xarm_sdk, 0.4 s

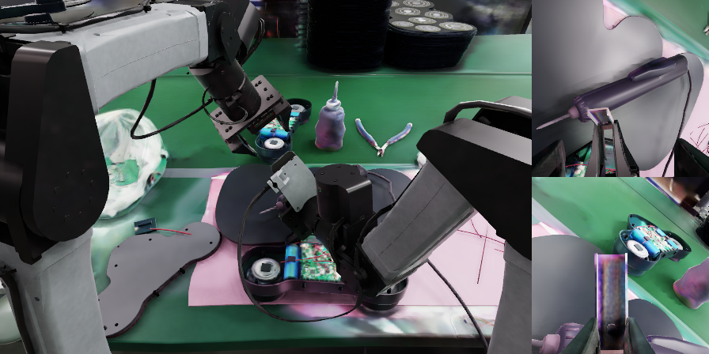R 384 -7 98, 90 37 -25, 45 -74 50, 17. L 405 38 188, 34 -36 -87, 37 -80 48, 64. Camera -116 13 541, 76 4 -64, 3 -100 -3
right.set_servo_cartesian([384.2, -7.5, 98.1, 116.3, -55.9, 90.3])
right.set_gripper_position(145)
left.set_servo_cartesian([405.0, 38.3, 187.8, 151.2, -8.1, 29.5])
left.set_gripper_position(554)

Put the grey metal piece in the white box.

right.set_servo_cartesian([396.1, 0.9, 138.0, 101.9, -59.4, 102.0])
right.set_gripper_position(0)
left.set_servo_cartesian([413.4, 25.6, 165.1, 150.7, -7.3, 29.5])
left.set_gripper_position(557)
